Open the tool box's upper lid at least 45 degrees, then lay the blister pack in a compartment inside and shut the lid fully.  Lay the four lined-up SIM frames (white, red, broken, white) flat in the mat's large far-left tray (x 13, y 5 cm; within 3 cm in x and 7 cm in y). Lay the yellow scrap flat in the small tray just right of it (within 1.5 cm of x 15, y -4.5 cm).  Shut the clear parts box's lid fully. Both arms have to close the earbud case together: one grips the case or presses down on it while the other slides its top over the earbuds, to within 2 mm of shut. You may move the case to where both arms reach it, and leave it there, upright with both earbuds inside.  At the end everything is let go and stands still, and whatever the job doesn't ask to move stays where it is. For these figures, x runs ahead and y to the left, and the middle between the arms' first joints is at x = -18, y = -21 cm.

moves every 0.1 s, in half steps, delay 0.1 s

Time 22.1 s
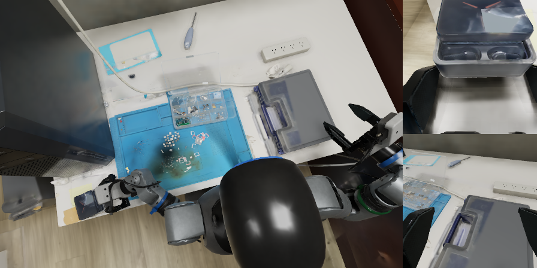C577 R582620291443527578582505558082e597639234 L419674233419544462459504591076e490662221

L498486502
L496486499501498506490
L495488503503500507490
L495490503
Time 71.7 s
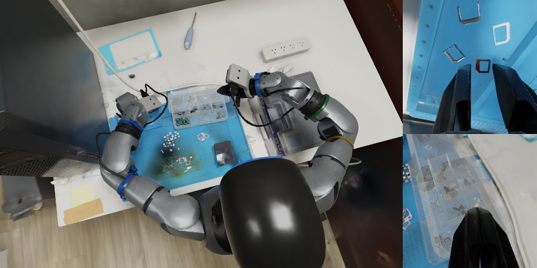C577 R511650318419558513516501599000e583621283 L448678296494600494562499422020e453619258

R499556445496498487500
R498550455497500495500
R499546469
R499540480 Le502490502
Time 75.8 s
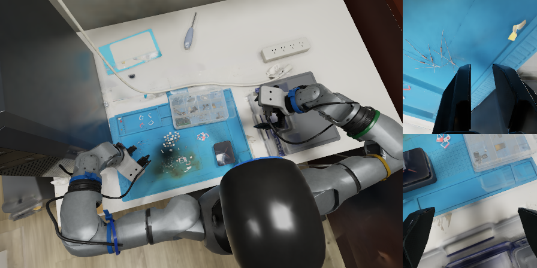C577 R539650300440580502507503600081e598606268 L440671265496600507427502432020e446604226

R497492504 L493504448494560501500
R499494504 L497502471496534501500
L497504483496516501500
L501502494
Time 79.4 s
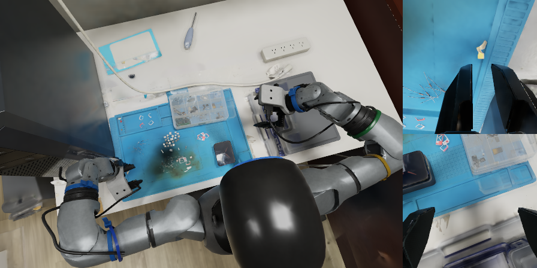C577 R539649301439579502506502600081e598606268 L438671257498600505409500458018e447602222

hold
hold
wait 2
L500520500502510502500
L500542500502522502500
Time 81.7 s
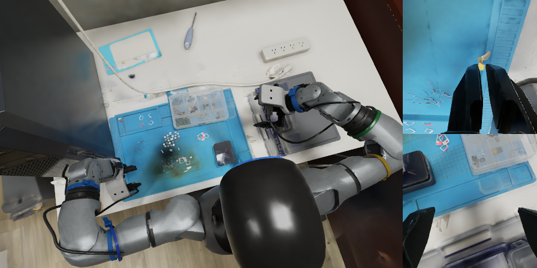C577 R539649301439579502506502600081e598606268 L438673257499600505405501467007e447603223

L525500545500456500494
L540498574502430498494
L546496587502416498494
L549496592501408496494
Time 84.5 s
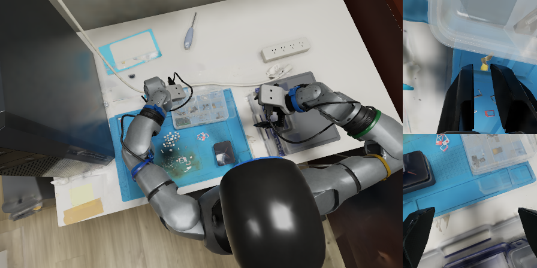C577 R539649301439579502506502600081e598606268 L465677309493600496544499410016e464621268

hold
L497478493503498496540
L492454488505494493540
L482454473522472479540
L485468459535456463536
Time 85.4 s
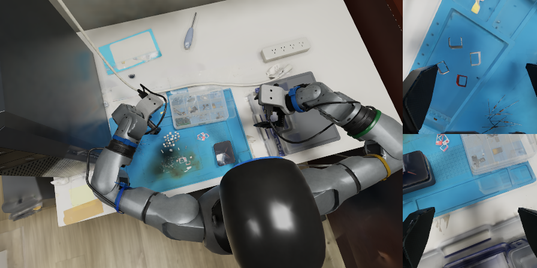C577 R539649301439579502506502600081e598606268 L457671296513597522577504436081e448621246

L492440486555452461500
L493434503552464470500
L495442517537480486500e500492455
L498460514521492496500e499486480
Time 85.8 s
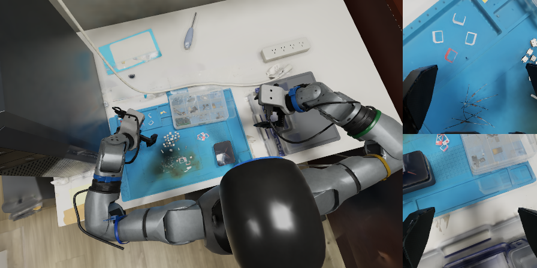C577 R539649301439579502506502600081e598606268 L455668290522585548592498461081e445625227

L502476511510500500500
L502494500
hold
hold
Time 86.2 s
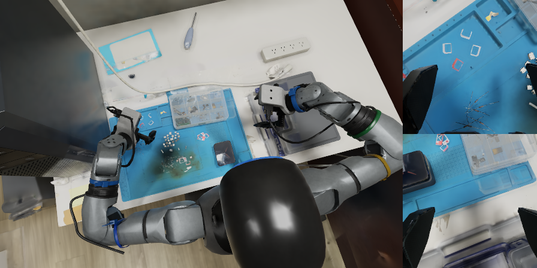C577 R539649301439579502506502600081e598606268 L454663293522580556593500464081e445623225

hold
hold
hold
hold
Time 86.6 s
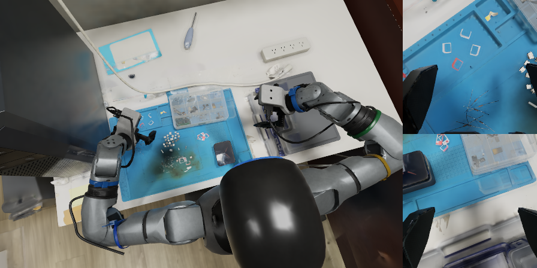C577 R539649301439579502506502600081e598606268 L454663292522580556593500464081e445623225

hold
hold
hold
hold
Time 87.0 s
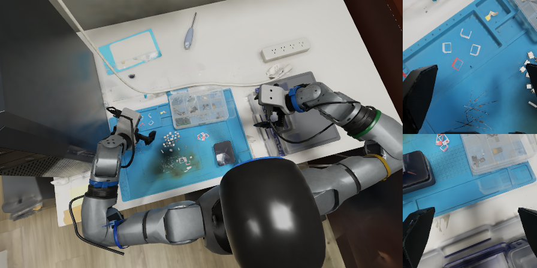C577 R539649301439579502506502600081e598606268 L454663292522580556593500464081e445623224

hold
hold
hold
hold
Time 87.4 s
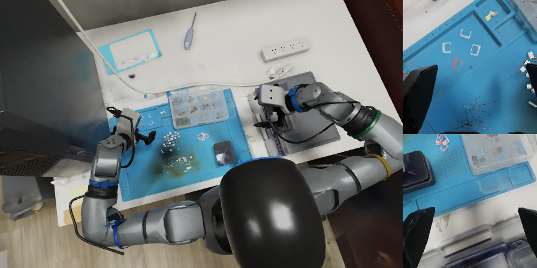C577 R539649301439579502506502600081e598606268 L454663292522580556593500464081e445623224

hold
hold
hold
hold
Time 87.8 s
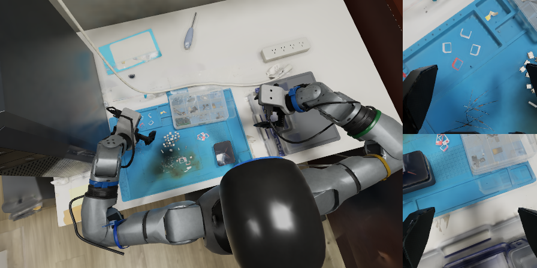C577 R539649301439579502506502600081e598606268 L454663292522580556593500464081e445623224

done
